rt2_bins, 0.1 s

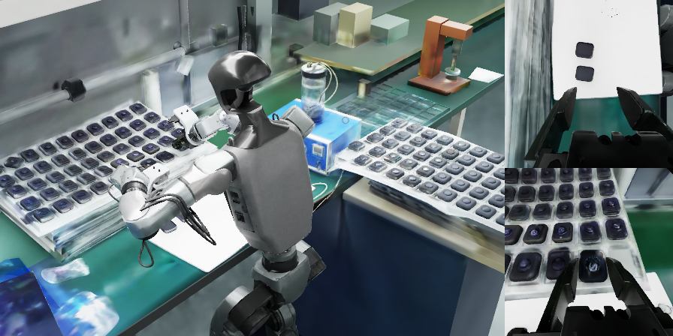R 382 -58 141, 78 -2 -63, -2 -100 0, 40. L 206 157 104, 3 -54 -84, -100 -7 1, 59. Camera -911 885 1084, 61 -58 -54, -69 -72 0

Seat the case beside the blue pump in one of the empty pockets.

0 128 128 129 128 128 128 166 128 128 128 128 128 128 68
